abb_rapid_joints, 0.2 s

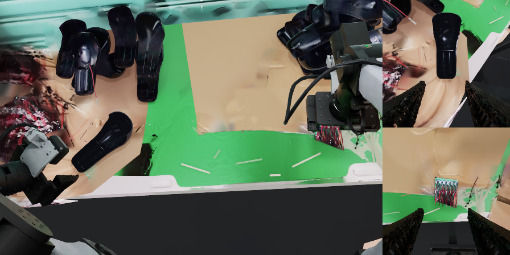R joints 6 100 67 -58 0 6, 297 -197 60, -1 0 -100, -1 -100 0, 80. L joints 55 93 49 -55 37 105, 209 352 56, 42 -45 -79, -74 -68 0, 73. Camera -5 4 850, 35 10 -93, 4 -100 -9
T_ROB_R: MoveAbsJ [5.9,99.7,66.8,-57.6,-0.5,6.2], vmax, fine, tool0;
T_ROB_R: g_MoveTo 80.0;
T_ROB_L: MoveAbsJ [55.0,93.5,49.4,-54.8,36.7,104.8], vmax, fine, tool0;
T_ROB_L: g_MoveTo 72.7;

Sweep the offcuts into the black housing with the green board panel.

T_ROB_R: g_MoveTo 79.8;
T_ROB_L: MoveAbsJ [55.1,93.8,49.7,-55.9,36.6,104.8], vmax, fine, tool0;
T_ROB_L: g_MoveTo 72.1;
